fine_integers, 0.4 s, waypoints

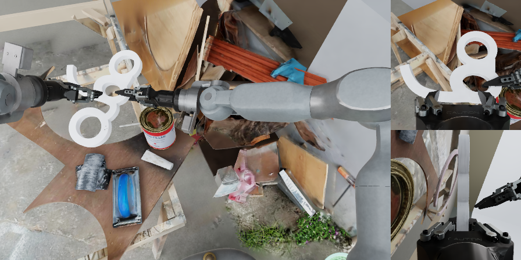R 612 202 210, 38 92 -9, -20 18 96, 20. L 618 279 241, 55 -37 -75, -53 -85 4, 75. Camera 127 70 798, 48 -10 -87, -20 -98 0
61192,20198,21031,1377,20431,17729,2042,61808,27906,24140,26402,-7339,9913,7512

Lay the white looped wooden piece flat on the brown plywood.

61199,20188,21058,1377,20431,17731,0,63993,26653,23972,26431,-7388,10000,7564
